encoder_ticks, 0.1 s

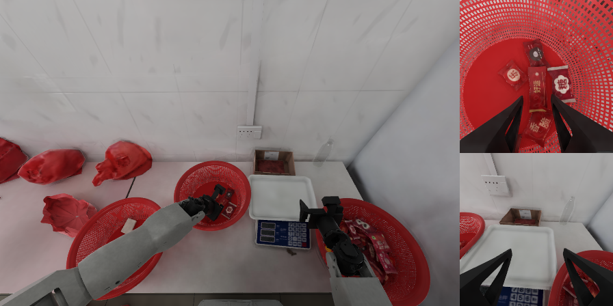R joints 30 -4 -3 125 -3 -25 0, 450 -251 208, 94 -1 -35, 0 -100 3, 89. L joints 18 45 -55 -99 49 42 -9, 508 122 42, 43 -33 -84, -62 -79 0, 48. Torso joints -205. Base. Camera 159 61 820, 66 0 -75, 0 -100 0
2394,1998,2016,3474,2013,1759,2049,89,2252,2556,1427,918,2605,2530,1942,48,-205,0,0,2048

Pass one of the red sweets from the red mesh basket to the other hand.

2394,1998,2016,3474,2013,1759,2049,89,2268,2564,1400,924,2624,2518,1938,48,-205,0,0,2048
